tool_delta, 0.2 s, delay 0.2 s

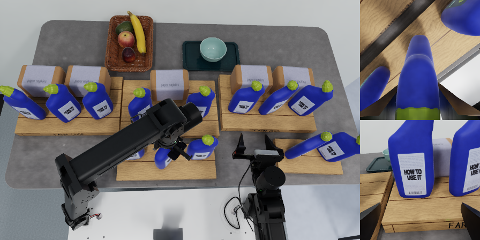R 308 799 257, -1 20 98, 100 8 -1, 88. L -1 750 203, -1 100 0, 77 1 -64, 36. Camera 932, 5 93 37, 100 -6 0

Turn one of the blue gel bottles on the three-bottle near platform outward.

L500500495500500500464
